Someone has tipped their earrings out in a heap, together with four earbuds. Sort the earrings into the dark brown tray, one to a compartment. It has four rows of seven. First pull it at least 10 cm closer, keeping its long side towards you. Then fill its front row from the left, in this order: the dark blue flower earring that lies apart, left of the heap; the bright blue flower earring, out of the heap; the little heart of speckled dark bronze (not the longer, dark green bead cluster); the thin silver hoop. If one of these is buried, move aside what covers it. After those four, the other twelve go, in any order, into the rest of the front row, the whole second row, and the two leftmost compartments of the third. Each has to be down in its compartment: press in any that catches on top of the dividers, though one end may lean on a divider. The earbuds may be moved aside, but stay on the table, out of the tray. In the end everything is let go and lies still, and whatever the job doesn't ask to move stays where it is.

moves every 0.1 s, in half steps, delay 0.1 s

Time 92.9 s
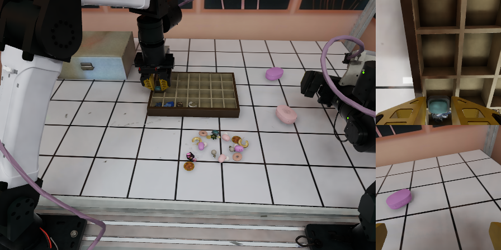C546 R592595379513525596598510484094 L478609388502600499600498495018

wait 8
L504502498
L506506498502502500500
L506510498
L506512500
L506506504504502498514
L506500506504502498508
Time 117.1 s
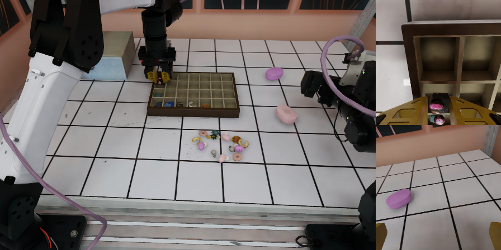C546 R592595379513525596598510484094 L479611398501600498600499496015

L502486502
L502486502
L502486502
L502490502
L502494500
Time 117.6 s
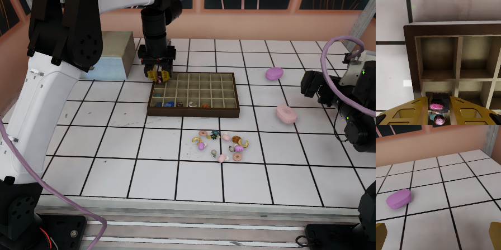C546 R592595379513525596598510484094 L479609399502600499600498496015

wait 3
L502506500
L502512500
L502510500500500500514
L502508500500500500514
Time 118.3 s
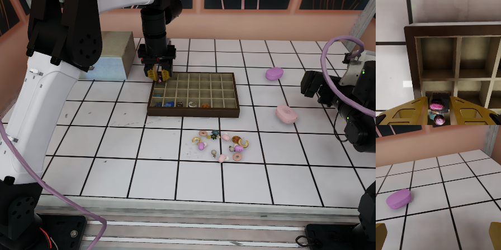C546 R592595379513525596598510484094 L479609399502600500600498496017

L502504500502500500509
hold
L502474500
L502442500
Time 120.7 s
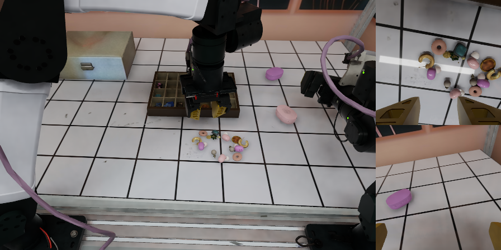C546 R592595379513525596598510484094 L511598346503600500599497514028

L515528471500484502500
L513534473500486502500
L515532473500488502500
L515526477500490502500
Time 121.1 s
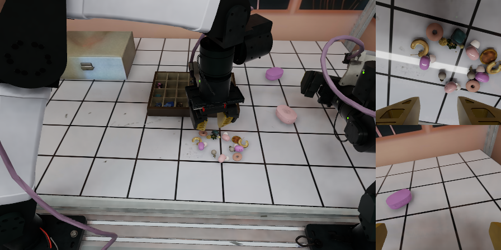C546 R592595379513525596598510484094 L513600341503600500598497520028

L513522483500490502500
L507524486500492502500
L503530488500494504500
L500534490498496504500
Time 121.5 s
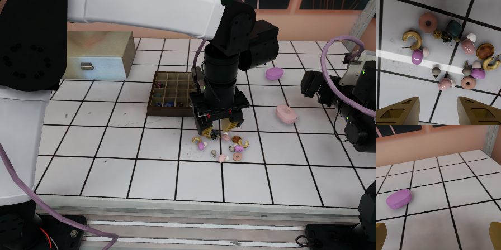C546 R592595379513525596598510484094 L515602339504600501597496522028

L502532494
L502528494
L500522494
L500520494498496506500
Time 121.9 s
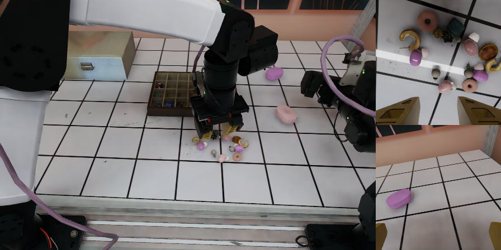C546 R592595379513525596598510484094 L515604339505600501597495523028

L498520494498496506500
L498520492498496506500
L498520492498498506500
L498520494498498506500
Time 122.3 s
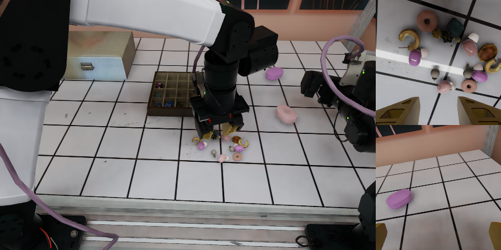C546 R592595379513525596598510484094 L516604339505600501597495524028

L496518496498498506500
L494518498
L494516500
L496514500
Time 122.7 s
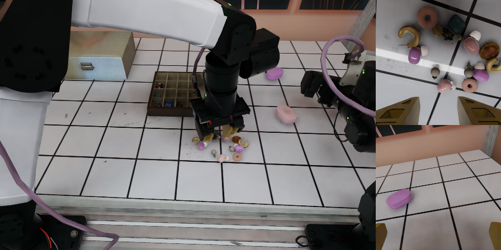C546 R592595379513525596598510484094 L516605338504600500597496525028

L498506502
hold
hold
hold
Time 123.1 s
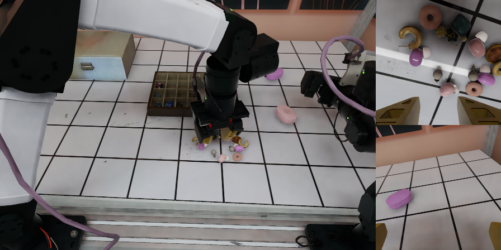C546 R592595379513525596598510484094 L515606338502600500597498525028

L498520504502500500495
L496544508500500500495
L496554506500500500495
L500550508
L506530508
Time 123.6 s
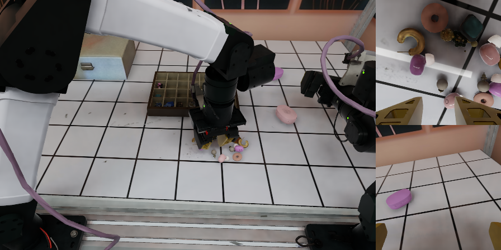C546 R592595379513525596598510484094 L514612338501600499597499525023

L508512510
L506502510
L502502508
L500508506
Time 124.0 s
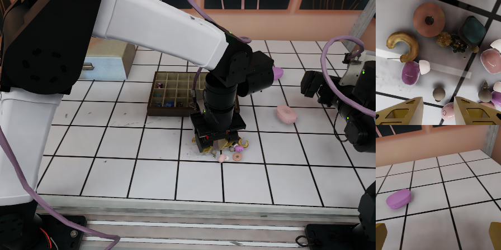C546 R592595379513525596598510484094 L515615338502600500597498525023

L498516504
L498522502
L498524502
L498520504
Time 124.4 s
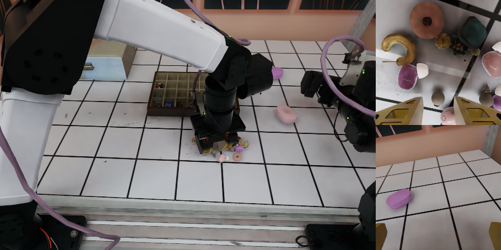C546 R592595379513525596598510484094 L515617338502600500597498525023

L500514504
L500508504
L500504504
L498504502500502500495
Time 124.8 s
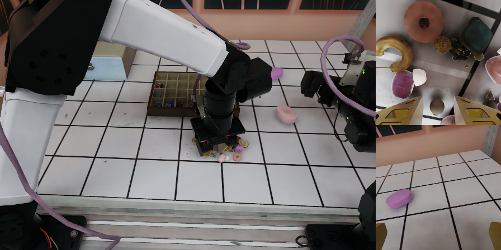C546 R592595379513525596598510484094 L515618338503600500597497525023

L496504502500502500495
L496504502500502500495
L498502502500500500495
L498500502500500500495
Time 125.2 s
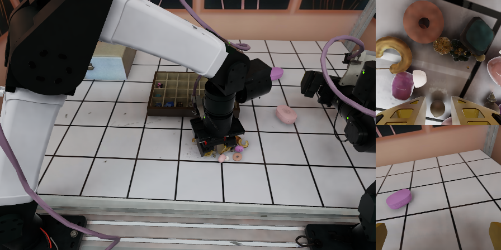C546 R592595379513525596598510484094 L515619338502600500597498524015

L500500502500500500495
L500500502500500500495
L502500502500500498495
L502500502500500498495
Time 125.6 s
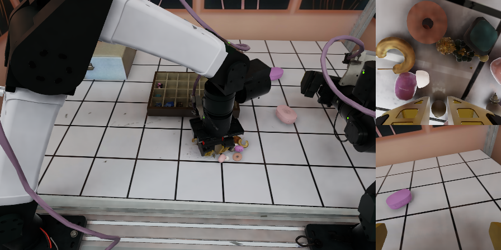C546 R592595379513525596598510484094 L515619338502600500597498524011

L502500502500500498495
L502478502500500500495
L500456500500500500509
L502424502
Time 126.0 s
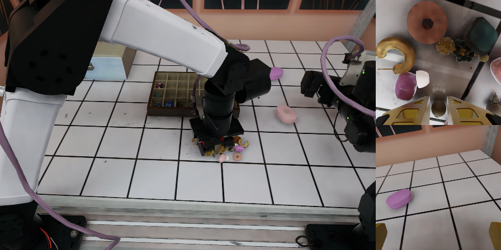C546 R592595379513525596598510484094 L515619338502600500597498524010

L502394500
L495392524502514500500
L486400547504528500500
L480422541502526502500
